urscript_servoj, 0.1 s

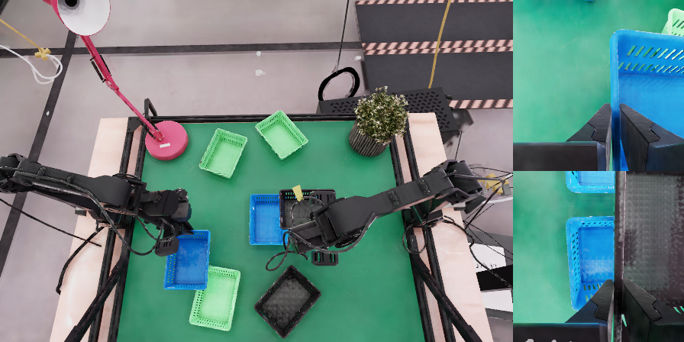R joints 18 101 89 -75 14 18, -63 -132 144, 21 11 -97, 98 0 21, 5. L joints -9 57 38 -38 6 -14, -63 215 121, -19 -51 -84, -98 1 22, 5. Camera -265 2 1005, 40 3 -92, 0 -100 -3
servoj([0.3176, 1.7706, 1.5449, -1.3103, 0.2367, 0.3095]) # right
rq_move(238) # right
servoj([-0.1654, 0.9956, 0.6564, -0.6717, 0.0975, -0.2446]) # left
rq_move(240) # left

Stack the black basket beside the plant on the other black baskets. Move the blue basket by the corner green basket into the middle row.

servoj([0.3531, 1.7831, 1.5620, -1.3102, 0.2260, 0.2856]) # right
rq_move(255) # right
servoj([-0.1059, 1.0149, 0.6655, -0.6686, 0.1300, -0.1917]) # left
rq_move(255) # left
